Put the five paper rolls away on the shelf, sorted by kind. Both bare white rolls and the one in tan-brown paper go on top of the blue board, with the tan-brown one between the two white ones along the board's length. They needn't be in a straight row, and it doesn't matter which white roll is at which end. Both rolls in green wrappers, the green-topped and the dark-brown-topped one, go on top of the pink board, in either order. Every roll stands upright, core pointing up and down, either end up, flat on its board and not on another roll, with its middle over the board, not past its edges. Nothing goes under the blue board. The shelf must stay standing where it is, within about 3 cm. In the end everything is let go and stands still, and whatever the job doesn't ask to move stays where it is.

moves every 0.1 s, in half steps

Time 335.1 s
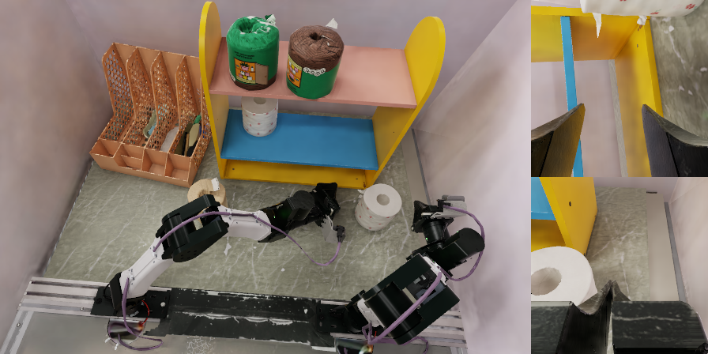C559 R612699352500507600600500500000 L561712364588523541485596478055

R517598491501518484500 L623540505500550478500
R486598499496508496500 L591526513500536480500
R470586500492502503500 L565514517501524484500
R478540504 L537492511501514488500
R492512505502500494500 L523472506503510488500
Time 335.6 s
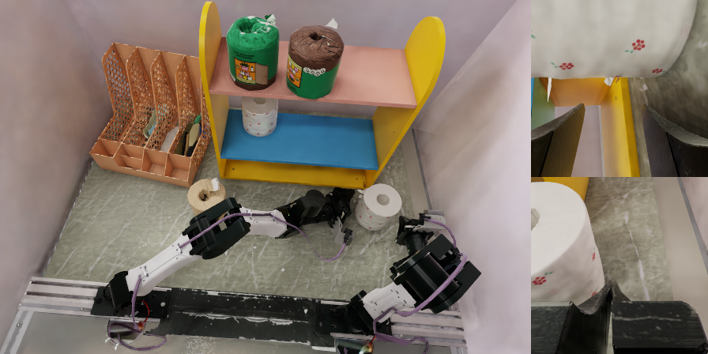C559 R609718351504514599600505496000 L575723365595519525487597479055

R504494504503500492500 L510468505501506490500
R504496504503500492500 L508470505501504492500
L507470508501502492500
L507470510501502492500
R500506500 L507470510501502492500
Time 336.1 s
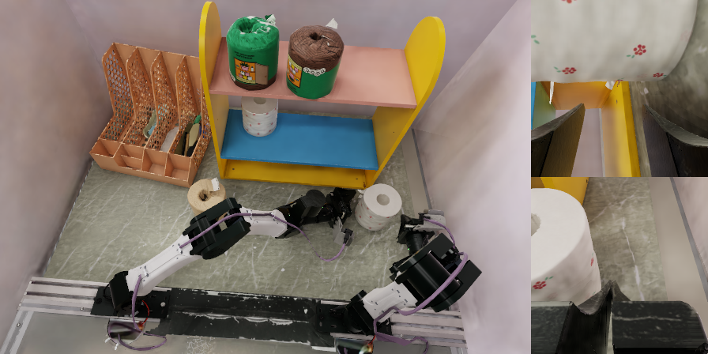C559 R610717351505511599600502495000 L576723364595518524487597479055

R498506500 L507470510501502492500
R498506500 L507470510501502492500
R498504500 L507472510501502492500
R498504500 L505476510502502494500
R498504500 L501486508
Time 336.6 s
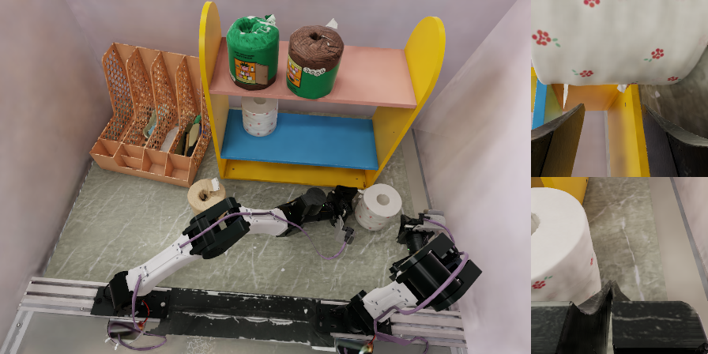C559 R610717351505512599600502495000 L577720365596516523489597480055

R498504500 L498494506
R498504500 L500494504
R498504500 L500494504
L500494504
L500494504
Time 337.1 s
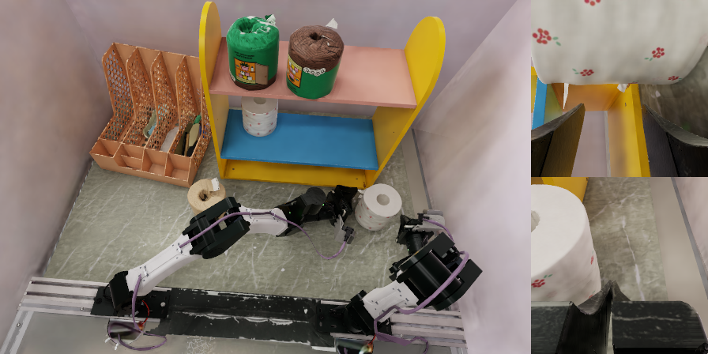C559 R609717351504512599600501496000 L577720365596516522489597480055

L498494504
L498494504
L498494504
L500494502
L500494502
L500494502
L500496502
L500494502
R490504505500504502500 L512506497498496502500
R479506512500508504500 L525518492498494504500
R455510513499496508500 L538514473498504502500
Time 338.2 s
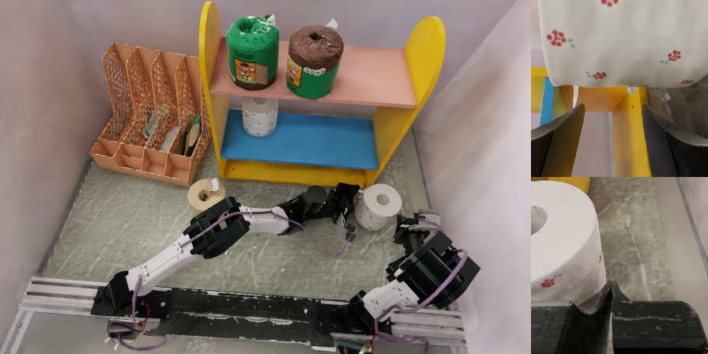C559 R606719352504513599600501496000 L578718366596513523491598481055

R441506513501484510500 L541522453496512502500
R450504506499482514500 L535518435496518502500
R452508502497480516500 L533504431496520500500
R448510500498478520500 L534496423498524498500
R440510499496474522500 L539488411498528496500
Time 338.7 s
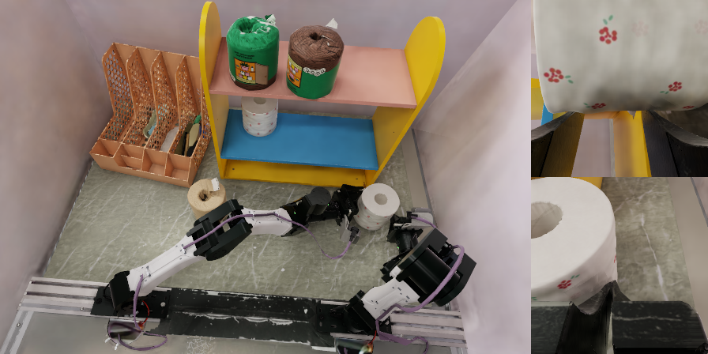C559 R603719353501513599600502499000 L581718365597512521492598481055

R436508497496474522500 L539480405498528496500
R431504495496472524500 L538472397500530496500
R433492495496472524500 L534460397500528494500
R436480497496474522500 L530446397502526494500
R446464498498480520500 L526432400502524494500
R458452501497484518500 L522418400502522496500
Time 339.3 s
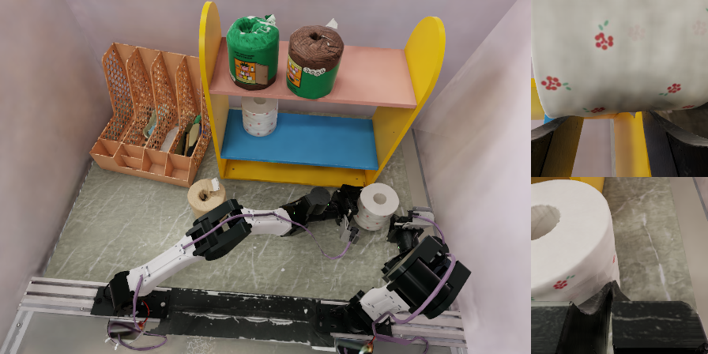C559 R602717352502515599600503498000 L581716364597512521492598481055

R456446501497488518500 L519410402502520498500
R452446500496488520500 L513410405502518500500
R448438496496494522500 L505404409500518502500
R443432494494496525500 L497402414500518504500
R441418494496504522500 L487394413500524504500
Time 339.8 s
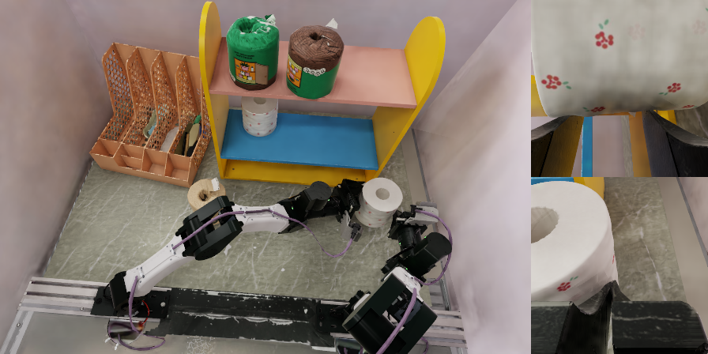C559 R599705350508515599600503492000 L578704362597513522491598481055

R444406496498510520500 L479390411500528506500
R432384501505512516500 L468388420500528506500
R424364508513512511500 L458390429500530506500
R415368520515508511500 L451402442500532506500
R412374531517504513500 L450416448500532506500
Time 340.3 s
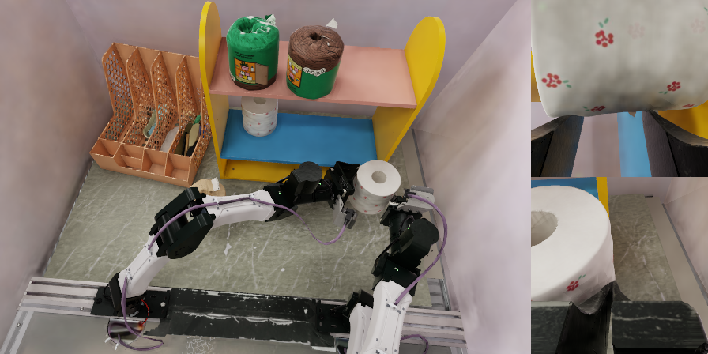C559 R589683352518509598598501482000 L567683364597514522490598483055

R405382543519496515500 L453438457500532506500
R397382550525490516500 L457452463498532506500
R398400552521482514500 L467464466498530504500
R397412550519474515500 L477472464498528504500
R424424534519476513500 L499482440500530502500
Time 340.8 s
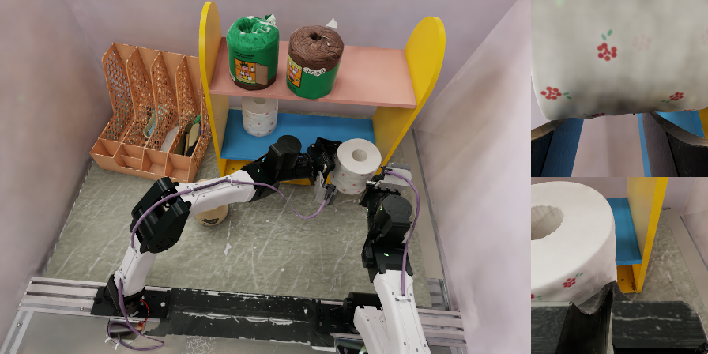C559 R574676360516510598599502483000 L554674375596515525489598483055

R443426520523480512500 L516486421500532500500
R455426511525480512500 L525486408500534500500
R457424509525480512500 L527484406500534498500
R457424509525480512500 L527484408500534498500
R457424509525480512500 L527484408500532498500
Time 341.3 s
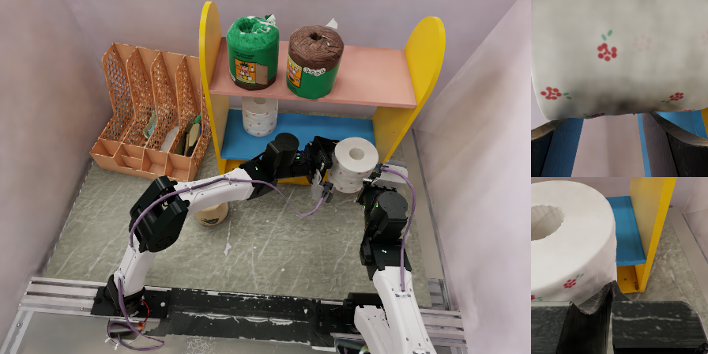C559 R574676361517511598598502482000 L553675376596516524488598483055

R457424509525478512500 L527484408500532498500
R455424509525478512500 L527484410500532498500
R455408536533478512500 L537492429500534498500
R453392562541476511500 L546502450500536500500
R447400592541472509500 L552514478500536500500
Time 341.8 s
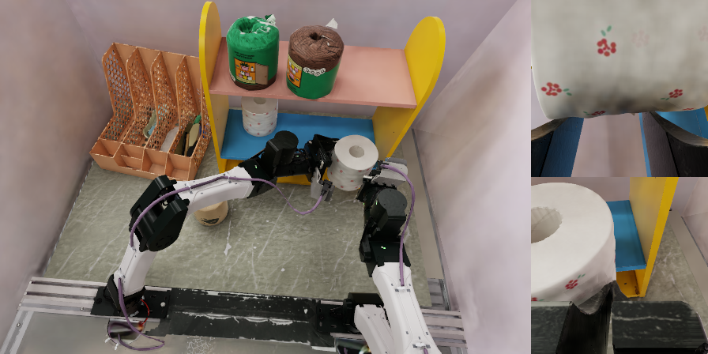C559 R574675365518509598598502482000 L553674378596515524488598483055

R440408609539466509500 L558532500498536502500
R441430615531466510500 L558550502494536504500
R442442613527466510500 L562552497492538507500
R444426607529466510500 L563530489494538504500
R444412603531466510500 L563512483496538500500
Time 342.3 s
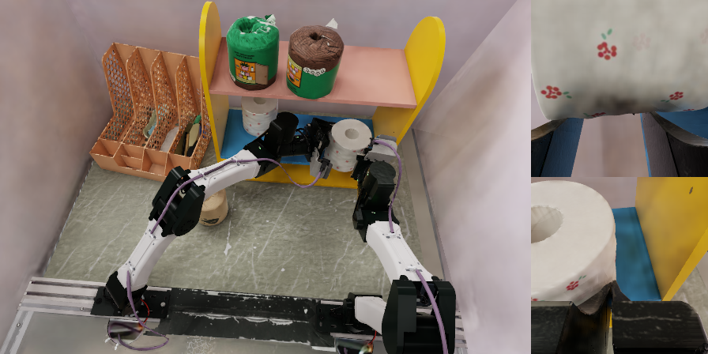C559 R575682384519513597598501481000 L555680398595517525487598482055

R440406587533464510500 L562500467500536498500
R438406575535464509500 L561492455502534496500
R436436551529464510500 L561512437500536498500
R436466535521466510500 L560532425500536498500
R434478523517466511500 L560546415496536500500
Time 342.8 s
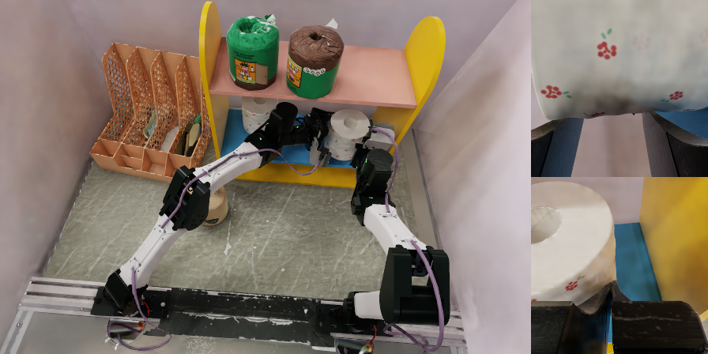C559 R576682393518510598598502481000 L555681407595515525488598484055

R433484517515466511500 L559550411496534500500
R435488513515466511500 L559552407494534500500
R435492511513466511500 L559556407494534502500
R435494511511466511500 L557556407492534503500
R435500511509466511500 L557564405490534505500
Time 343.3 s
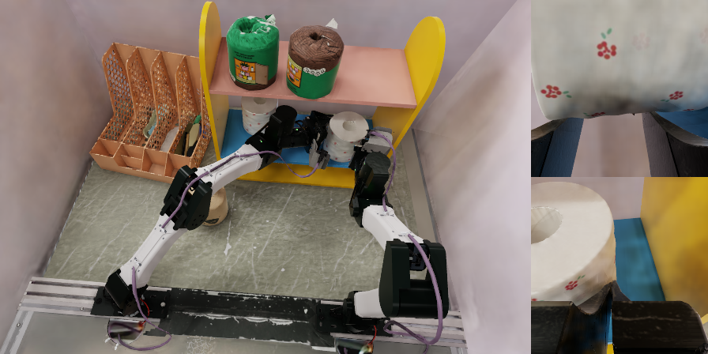C559 R576685393518509598598502481000 L555684407596515525489598484055

R435500511507466512500 L557562405490534505500
R433498509505466512500 L557560405488534505500
R434496509505466510500 L557560405488534507500
R434496509503466510500 L557560405488534507500
R434496509503466510500 L557560405488534507500
R433496509503466510500 L557560405488534507500
R434496509503466510500 L557558405488534507500
R434496509503466510500 L557558405488534507500
R458496501501478508500 L541542433489522509500
R481496493498490504500 L525528460491508509500
R493498490496494502500 L512514477493502509500
R505498488496500502500 L500504494495496508500
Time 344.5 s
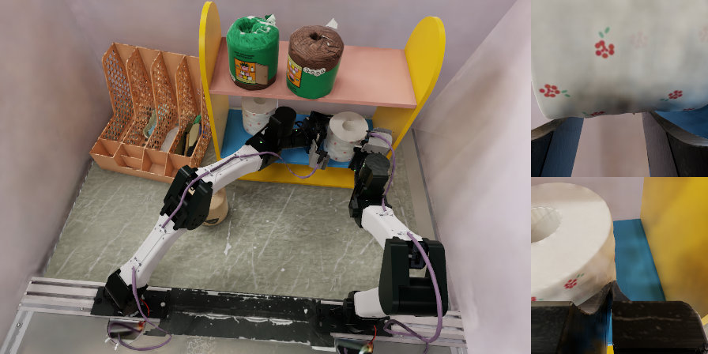C559 R576686393518508598598502481000 L555684407596514526489598485055

R505498486496496502500 L488500501496496506500
R505496482496490502500 L479496510500498502500
R512496475496490502500 L466492505
R518492469498492502500 L458490495502504500500
R521486464 L443484484
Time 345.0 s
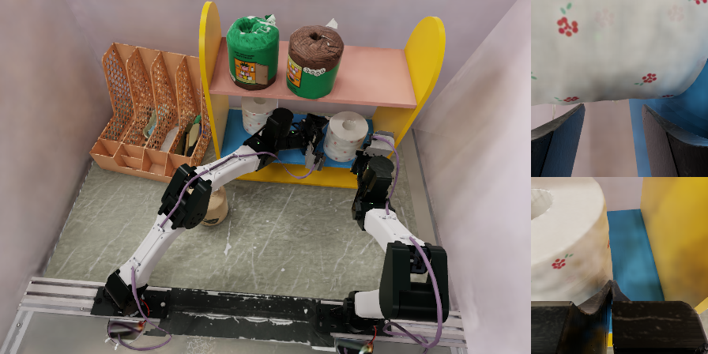C559 R577688390516512598599503484000 L551689408595517526487598482055

R523480462 L438456477506506496500
R519478464 L435448467506504496500
R517480465 L437448461508502495500
R511482465500498500500 L436452447508502495500
R509484463 L433454439508504495500
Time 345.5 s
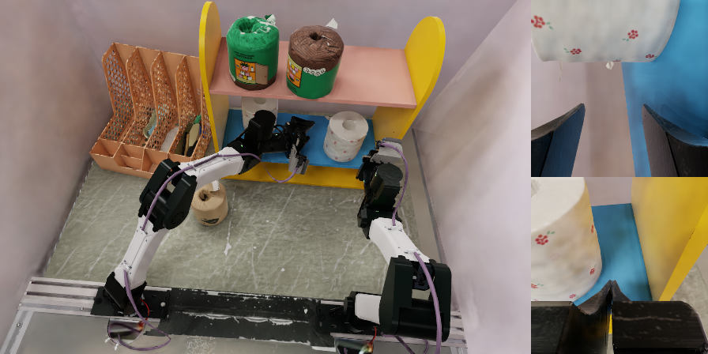C559 R580687385515512598599503484000 L539688403595519525486597481055

R507482459 L425454434508504495500
R509486457 L419454434510504495500
R511488455 L410458431510502495500
R511490455 L408462427508502495500
R510488453 L406470421506504498500
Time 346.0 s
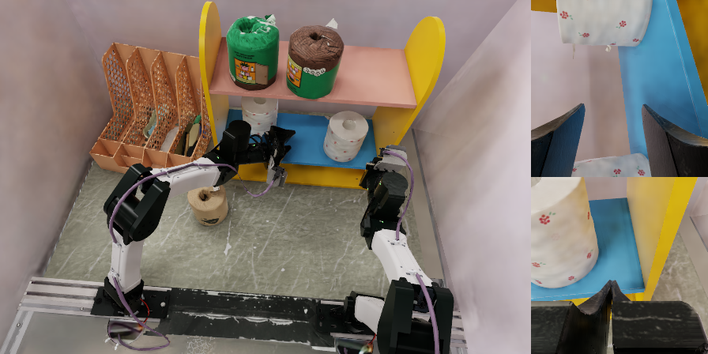C559 R580685378515512598599503484000 L523684391595518525487597481055

R508488451 L403474417506504498500
R493484460504500500500 L389492416498506506500
R478482472508500497500 L377510417491508513500
R427510488502486498500 L360502428489506511500
R381534495496474498500 L347498437487502511500
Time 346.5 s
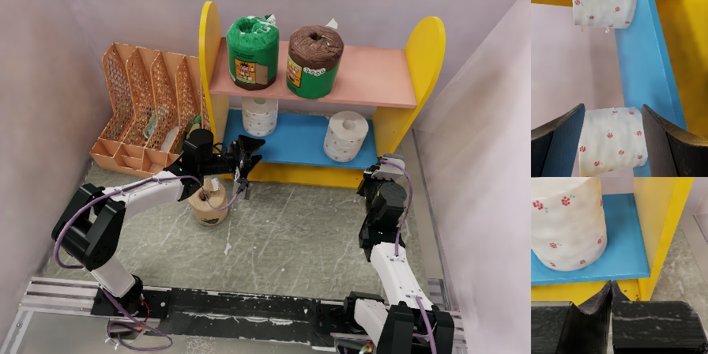C559 R574686372510511599599503489000 L500680379595520525485597481055

R351540493498464500500 L345498436488500507500
R347534490500464502500 L350498431488502503500
R348522483506464506500 L354512431492500499500
R346510480509462509500 L357522435494500496500
R344498476513462515500 L360538451502494498500
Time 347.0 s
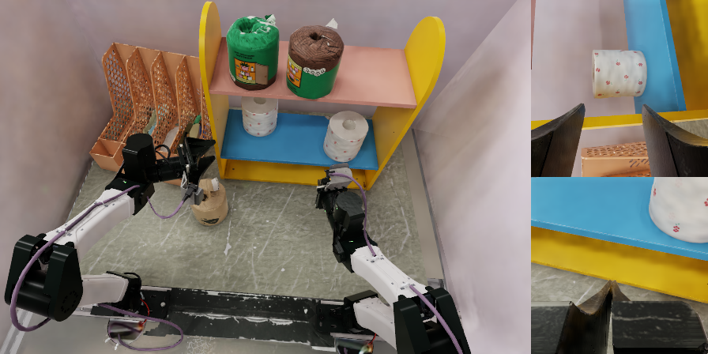C559 R539696368478516596598501522000 L467673373593516534489598482055

R344492476516464521500 L363544464510490497500
R346484482518468523500 L380572479508488499500
R349476487522470524500 L393592490504484500500
R355488489521474518500 L426600502506486502500
R357498491521474514500 L448602508508488501500
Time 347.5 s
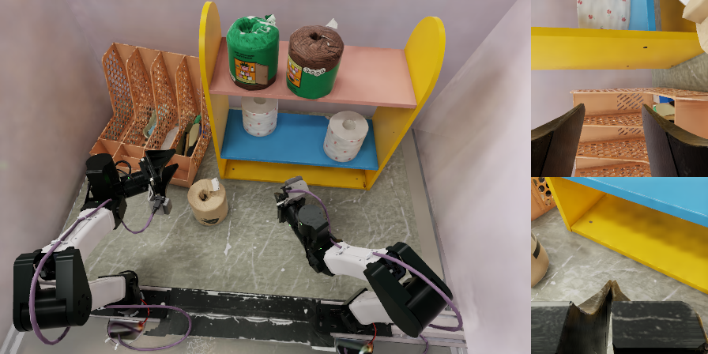C559 R508706360452514587588503548000 L442685373586514549492599486055

R350506485517468515500 L486618497506498502500
R342510482517462515500 L509628485504504500500
R362504484515466517500 L522626466502510500500
R379502485513470517500 L527616454502512500500
R415494492509480515500 L524588450500510500500
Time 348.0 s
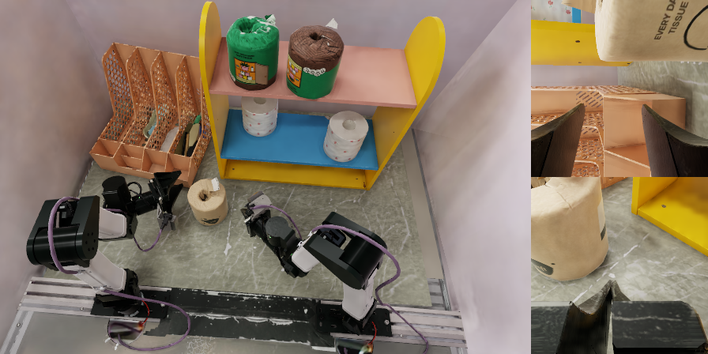C559 R484720354436515575576503565000 L441712371586516549493598480055

R438490499507488514500 L522572452496508500500
R460480503507494512500 L515540465498506500500
R473472508507496512500 L512520473
R481466509507498512500 L510508477
R481464511507498512500 L510510477496504498500
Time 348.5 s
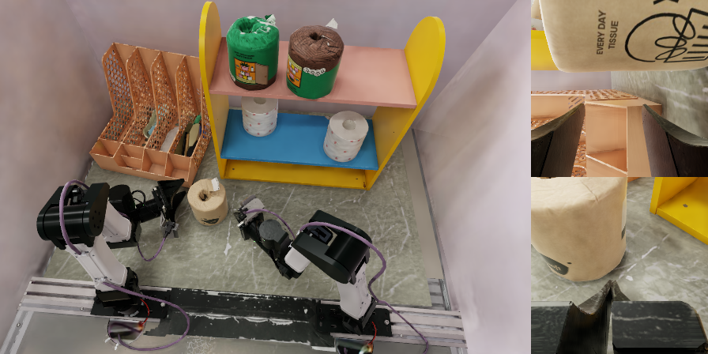C559 R479722353433515573574503568000 L442717369586515548493598482055

R483466511507498512500 L512516475494504498500
R483468511505498512500 L512518473492506499500
R483468511505498512500 L512522473488506499500
R483470511505498510500 L512522473488506499500
R483470511505498510500 L512522473488504499500
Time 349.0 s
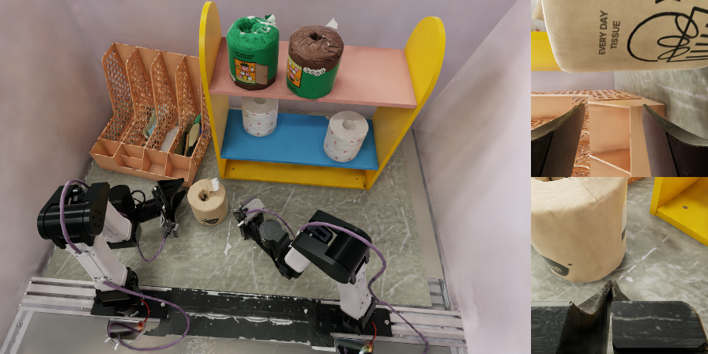C559 R479722353433514573574503568000 L442716369586515548492598484055

R483470511505498510500 L510520473488504499500
R483470511505498510500 L510520473488504499500
R483470511505498510500 L510520473488504499500
R483470511505498510500 L510520473488504499500
R487474511505498510500 L510520473488504499500
R492482507502500506500 L510520473488504499500
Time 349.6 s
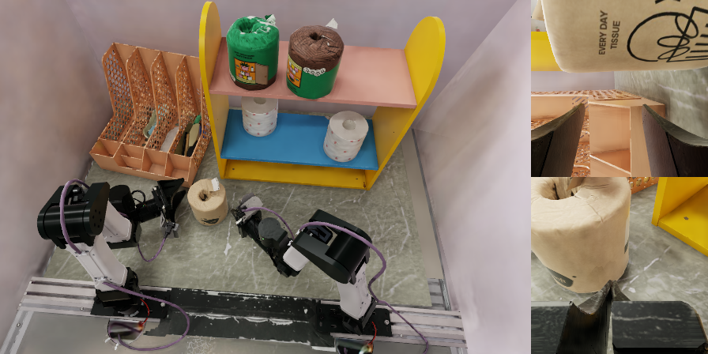C559 R477719354432511572573504568000 L442716369586515548492598484055

R498490502 L510520473488504499500
R498494500 L510518477490504499500
R500494504 L509510485494504498500
R500494504 L506504494
R500494502 L504502496
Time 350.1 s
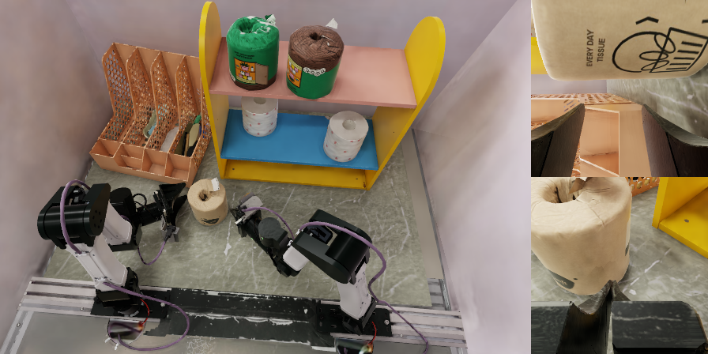C559 R477718354432510572573504568000 L443718366587516546492598479055

R500494502 L504502496
R500496502 L504502496
R502496502 L504502496
R502494502 L502502496
R502496502
R500496502
R500494502
R500494502
R495504508498504500500 L506504502500494500500
R487512515498506496500 L510504505500488502500
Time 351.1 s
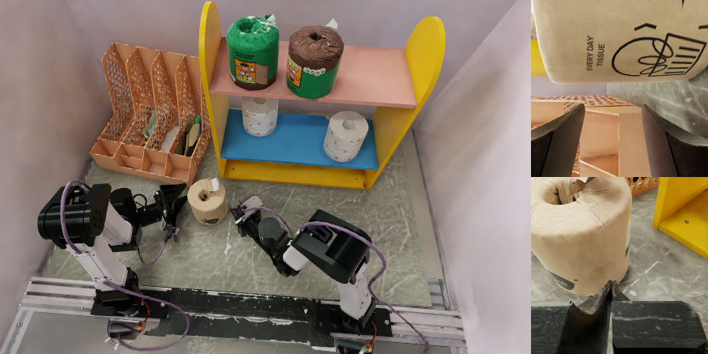C559 R476718355432509572573504568000 L445719365588516545492598480055

R473510514498502498500 L526506496498494500500
R466512507496496500500 L532506494496500498500
R463498493498490504500 L531504484494508494500
R461482485501486510500 L534506471491516491500
R458468479501484512500 L537504461487522491500
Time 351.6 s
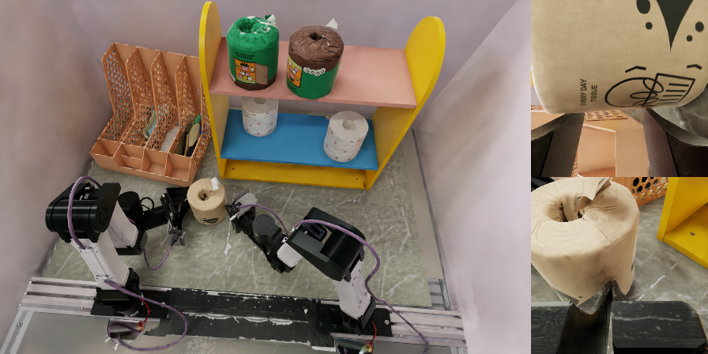C559 R473717357431507572573504569000 L449719364588516544492598479055

R454454475503482514500 L541502455485526491500
R466456477501486512500 L537496465483520493500
R478456478499490508500 L534488475484514495500
R492440481499496508500 L539470485488510495500
R507424485499502510500 L546450493490510495500
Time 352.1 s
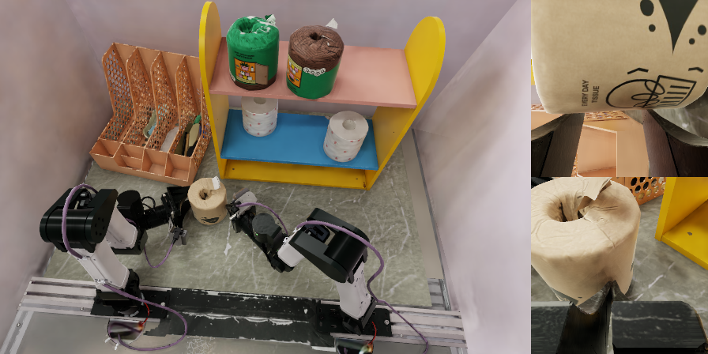C559 R473715357432509573574504568000 L450717364587518545492597476055

R531408488499512512500 L562428497494508494500
R553402488497520512500 L576414500492504497500
R577396488497526512500 L600398500496502496500
R591398487495530510500 L616386499498502494500
R602406490495530510500 L629396502496500494500
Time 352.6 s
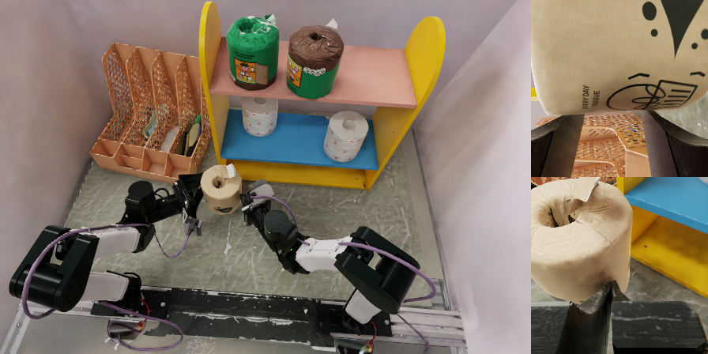C559 R487697357447505585585505553000 L464698365586516548492598481055

R604418492495530508500 L637410504492500495500
R600416498495526508500 L643416503492498497500
R594408503499522510500 L645416503494496496500
R585410504501510508500 L651416503494494494500
R573410505502500506500 L657418502495494492500
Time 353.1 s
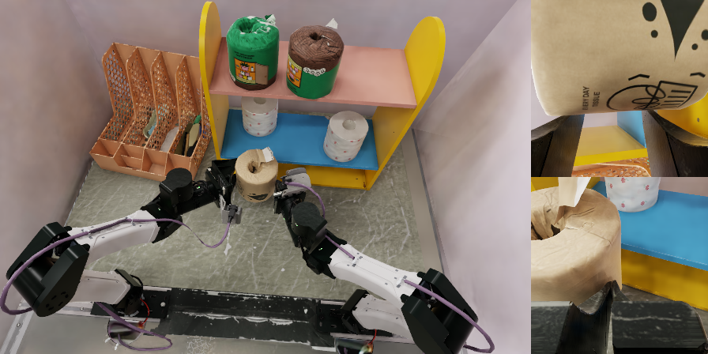C559 R513682361471505596596505529000 L489683367584517552493598480055

R563410513505494508500 L659420502497498492500
R556406518509490509500 L661420502499504490500
R536418519511484509500 L640432499501510488500
R519430519513480507500 L624444495501514488500
R482448505511472507500 L587460485501516488500
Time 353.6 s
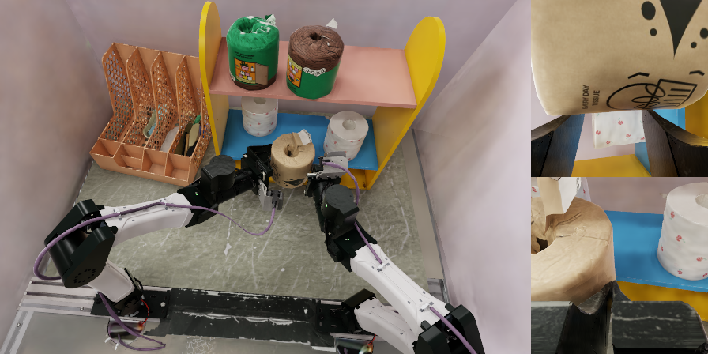C559 R535673368489504599599505511000 L510674373581516556494598480055

R458454495511466507500 L564468477499516490500
R443456488511464509500 L548468472501516490500
R439454487513464509500 L544466471501516488500
R441450486513466511500 L546464470503516488500
R441450486513466511500 L546462470503516488500
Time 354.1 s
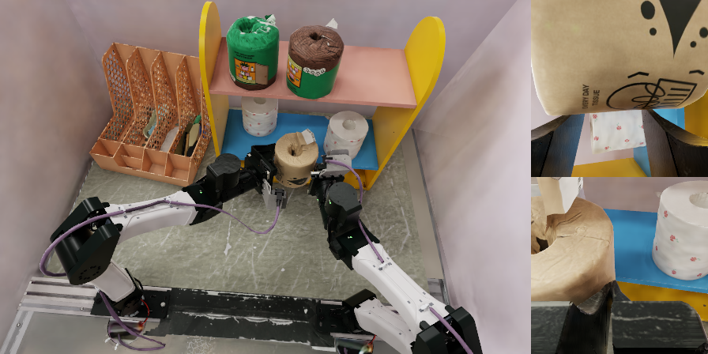C559 R537673368488505599599504511000 L511675373581518556494597479055

R441450486513466511500 L546464470503516488500
R441450486513466511500 L546462470503516488500
R433440513521464512500 L553454490509524485500
R425432540527460514500 L563446509513532483500
R425450572527460512500 L565460539513532483500
R424466586523458510500 L566476555513532485500
R426472588521458508500 L569486557509532489500
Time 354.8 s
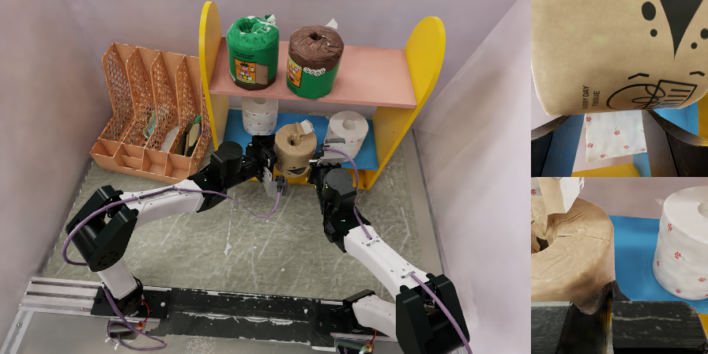C559 R537678380489506599599504511000 L512679385580519556493597477055

R428468588519460509500 L570486555507532491500
R430448580523462508500 L570462547511530487500
R429436570525462510500 L569448537515530485500
R431460539519462509500 L565462509513530485500
R431488517513462507500 L561484489511530487500
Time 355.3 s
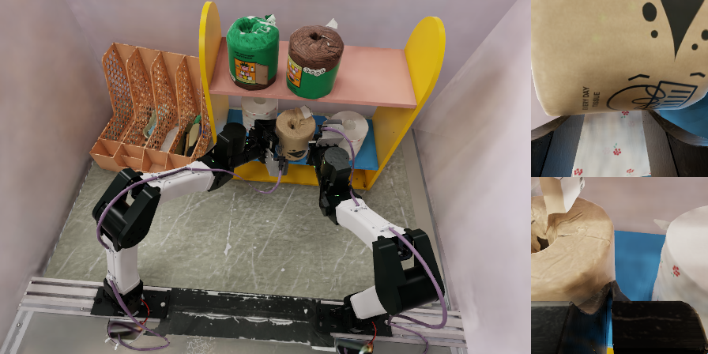C559 R538681396488506599599504512000 L513682401580519557493597477055

R430506497508464505500 L560498469509530489500
R431510491506464506500 L559500463509528489500
R431512487506464506500 L559500459507528489500
R431522483502464504500 L559510455505528492500
R430532479500464504500 L557518454504528494500
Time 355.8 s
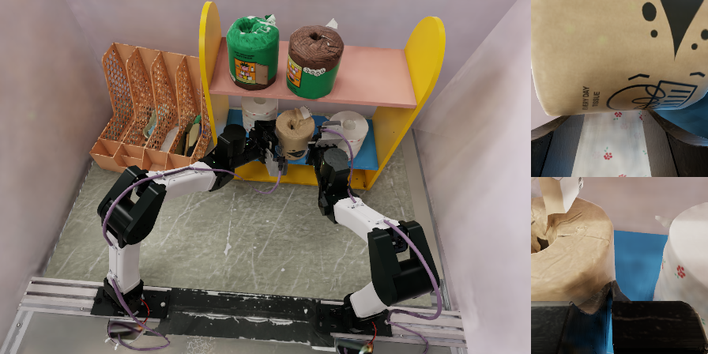C559 R538683398488504599599504512000 L513685403580517557495597478055

R430540477496464502500 L557526454500528496500
R430540477494464502500 L557524454500528496500
R430540477492464503500 L557524454498528498500
R430540477490464503500 L556524452498530498500
R430540475490464503500 L556524452498530498500
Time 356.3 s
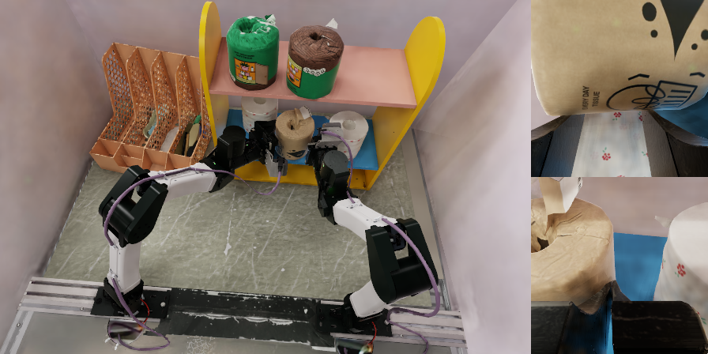C559 R538683398488501599599504512000 L513685403580516557496598479055

R430538475490464501500 L556522452498530498500
R430538475490464503500 L556522452498528498500
R430538475488464503500 L556522452498530498500
R430538475488464503500 L556522452498530498500
R461522483490480501500 L530516472496514502500
R491504491490496499500 L503508492496498504500
R505514486486498497500 L490504499496494504500
R519526481484498495500 L476500506498492504500
R526524470486496495500 L466486497502498502500
R527520464488490497500 L457470487506504498500
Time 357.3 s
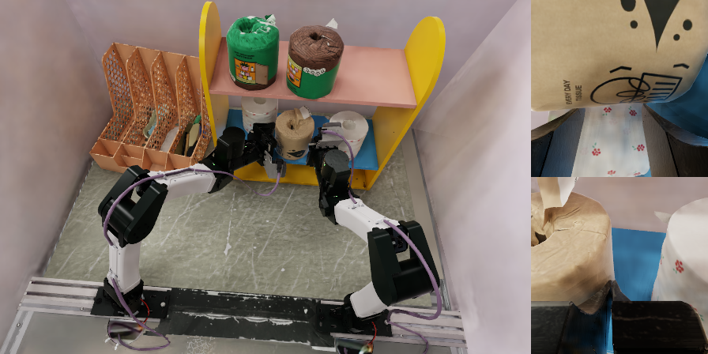C559 R539684397487505599599504513000 L511689402580520557493597476055

R536518451490492497500 L442460478508504493500
R542514445492496499500 L432442477511500491500
R539514437492498499500 L423440470513496491500
R533514433492500499500 L429438463515496491500
R531518429490500497500 L430442455515498491500
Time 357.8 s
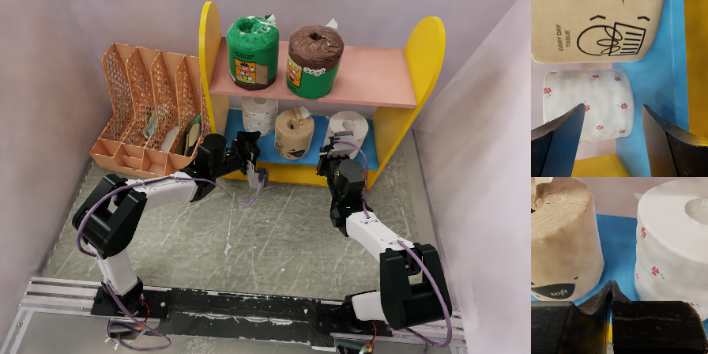C559 R545684388485506599599504515000 L499689394581522555491596474055

R529522428490500497500 L430444451513498491500
R530526425488500497500 L426456447510498493500
R532532421488500497500 L423466444506498498500
R532534419486500497500 L421472438
R532538415486500497500 L417478436504498500500
